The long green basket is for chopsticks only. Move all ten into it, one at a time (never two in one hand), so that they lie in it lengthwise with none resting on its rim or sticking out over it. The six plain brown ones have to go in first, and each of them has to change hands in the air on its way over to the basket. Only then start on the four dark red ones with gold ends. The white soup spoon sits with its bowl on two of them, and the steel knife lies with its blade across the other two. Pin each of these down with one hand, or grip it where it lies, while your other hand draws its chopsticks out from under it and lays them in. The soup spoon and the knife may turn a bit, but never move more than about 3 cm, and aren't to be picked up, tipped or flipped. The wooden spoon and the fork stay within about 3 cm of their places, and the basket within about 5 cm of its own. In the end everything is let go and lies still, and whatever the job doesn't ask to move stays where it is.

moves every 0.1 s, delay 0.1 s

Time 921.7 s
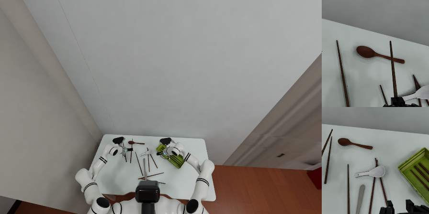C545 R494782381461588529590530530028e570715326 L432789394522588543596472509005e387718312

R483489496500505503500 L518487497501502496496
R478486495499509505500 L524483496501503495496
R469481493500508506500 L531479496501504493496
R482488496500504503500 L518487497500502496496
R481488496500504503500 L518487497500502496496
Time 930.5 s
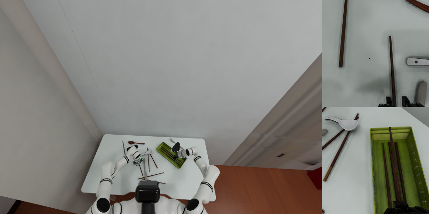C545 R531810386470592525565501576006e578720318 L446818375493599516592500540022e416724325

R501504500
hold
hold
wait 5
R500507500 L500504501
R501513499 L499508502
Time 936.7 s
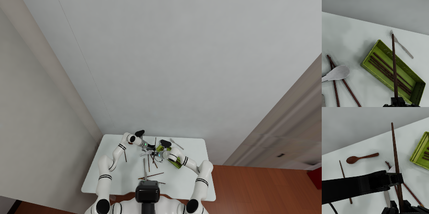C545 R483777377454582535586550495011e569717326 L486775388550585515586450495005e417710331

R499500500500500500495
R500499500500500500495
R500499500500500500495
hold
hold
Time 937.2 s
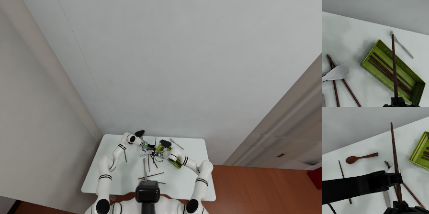C545 R483777377455582535586550495006e569717326 L486775388550585515586450495005e417710331

L500500500500500500518
L500500500500500500518
L500500500500500500514
hold
hold
hold
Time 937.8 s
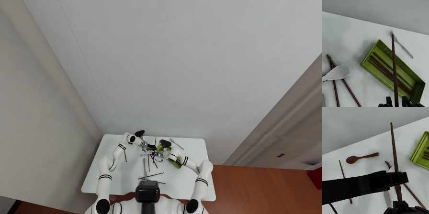C545 R483777377454582535586550495006e568717326 L486775388550585515586450495022e417710331

hold
L497494499
L493489499
R504503501500498499495 L485480498
R508504502501497498495 L478474496500499501500
R507504502 L484482498
R510506502501496498495 L479500501501497503500
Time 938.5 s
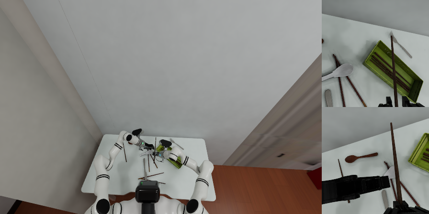C545 R485778377455582534587549498006e570716325 L480768387550585515587451495022e411707331

R514508503501493497495 L472512501501495505500
R520510505501494496495 L464517504502494506500
R522511506502493495495 L466517505503495506500
R524512506502491495495 L466520504502495507500
R525512506501491495495 L467520504502494507500
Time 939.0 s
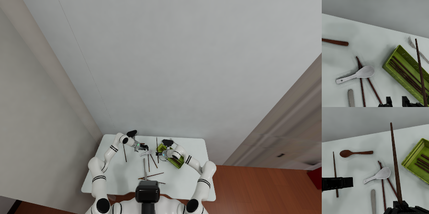C545 R493782379456584531590542512006e573715324 L466774388540589522591459501022e404709327

R516508504500496497495 L480511502502496503500
R515508503501495497495 L480511502502497503500
R519510504502491495495 L474516504502496505500
R526513506502491494495 L467520504502494507500
R515508503501495497495 L481511502501497504500
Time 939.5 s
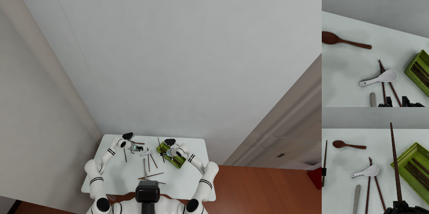C545 R502787382459587528590534527006e576714322 L453782390530591527594467507022e398712324

R515508503501496497495 L481511502501497504500
R519510504502492496495 L474516504502495505500
R526513506502491495495 L467521504502495506500
R525513505501491495495 L468520504502495506500
R524513505501491494495 L468519503502494506500
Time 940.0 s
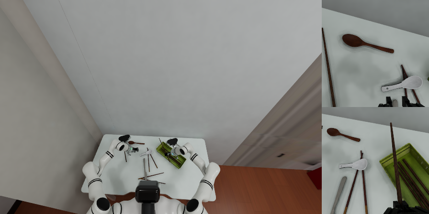C545 R512792384462589525587525542006e578714321 L440790392520593532596475513022e395714321

R524513505502491494495 L468519503502494506500
R513508503501495497495 L481512502501497504500
R514508502500495497495 L481512502501497504500
R518511503501491496495 L476516503502496505500
R523513505502491495495 L468521502502494506500
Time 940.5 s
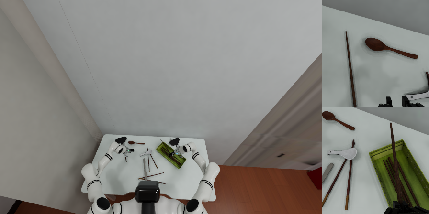C545 R523797387466591523582516555006e577715322 L427798393508593536597484520022e393717318

R512508502501495497495 L482513501501497503500
R511509501501495497495 L482513502501497504500
R515513502502491495495 L476517504502496505500
R518514503501491495495 L472520502502495506500
R509509502500495498495 L483513501501496503500
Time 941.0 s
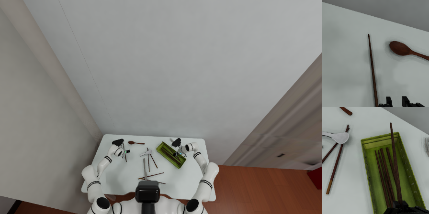C545 R532803389471593522574507567006e576716322 L414806395497592539596492527022e393720316

R503509500500496498495 L491513503501497503500
R500511500501495498495 L491514505501497503500
R501512500501495498495 L494514505501498503500
R501510500501496498495 L496510505
R501508499501497498495 L498508504501499502500
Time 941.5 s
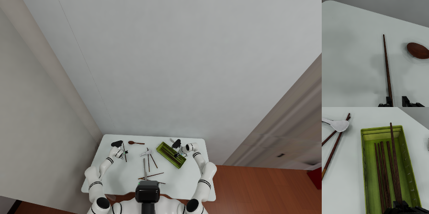C545 R534807389473594521568503573006e574717323 L408813397489591541595497532022e396723316

R500506500501498498495 L497506503
R500506499500498499495 L501506504
R499506499500497499495 L500506504500499501500
R499506500 L502506504
R498506500500498499495 L502506504501499501500
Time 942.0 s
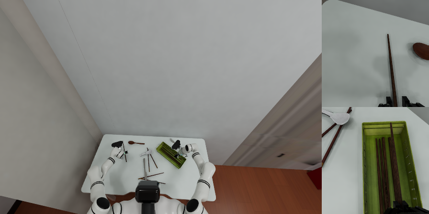C545 R535810390475595521565501576006e573718323 L406817398486590541594499534022e398724317

R499504499 L501504503
R498502499 L502501501
L502499501
L502499501
hold
